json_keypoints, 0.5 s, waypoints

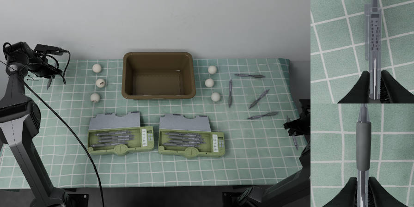R 254 -532 65, -3 3 -100, 0 -100 -3, 10. L 514 431 75, 26 -1 -97, -17 -99 -3, 10. Camera 4 12 871, 42 -2 -91, -2 -100 1
{"right": {"points": [257.9, -535.2, 185.3, 254.3, -517.2, 65.8, 254.3, -546.9, 65.0]}, "left": {"points": [483.0, 432.2, 190.9, 511.7, 416.2, 74.5, 516.6, 445.2, 75.5]}}

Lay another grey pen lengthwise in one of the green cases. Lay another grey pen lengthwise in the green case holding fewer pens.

{"right": {"points": [259.0, -538.1, 198.0, 256.8, -525.9, 78.2, 256.7, -547.2, 77.9]}, "left": {"points": [479.5, 431.6, 197.2, 507.2, 418.7, 80.6, 510.8, 439.7, 81.1]}}
